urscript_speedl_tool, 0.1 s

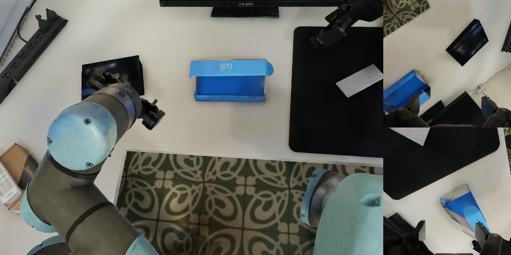R 188 657 499, -47 86 19, -57 -13 -81, 72. L -214 596 350, -7 76 65, -74 -47 48, 88. Camera 902, -15 91 39, 99 16 0

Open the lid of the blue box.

speedl(in_tool([0.003, -0.003, 0.046, -0.13, 0.03, -0.13]), a=5) # right
rq_move(44) # right
speedl(in_tool([-0.032, -0.041, 0.036, -0.01, -0.08, 0.22]), a=5) # left
rq_move(0) # left
